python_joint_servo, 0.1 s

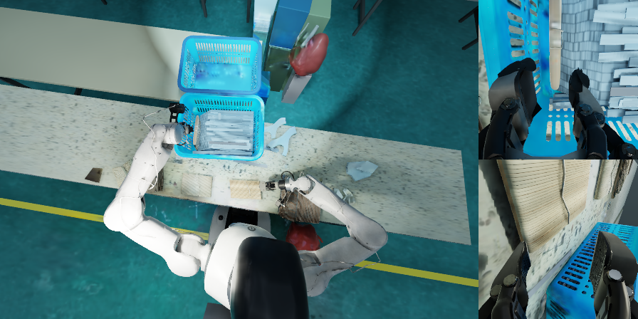R joints 29 -41 -50 -106 -111 14 -42, 320 -59 67, -22 84 -50, -13 48 87, 61. L joints 133 36 -140 -77 -26 20 -59, 571 409 225, 47 5 -88, 10 -99 0, 30. Camera 299 81 1013, 17 3 -98, 15 -99 0
right.servo_j([0.506, -0.724, -0.871, -1.843, -1.936, 0.244, -0.741])
right.gripper.move(0.061)
left.servo_j([2.323, 0.632, -2.446, -1.342, -0.450, 0.344, -1.037])
left.gripper.move(0.030)

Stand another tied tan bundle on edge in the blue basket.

right.gripper.move(0.060)
left.servo_j([2.320, 0.629, -2.443, -1.350, -0.447, 0.344, -1.040])
left.gripper.move(0.033)
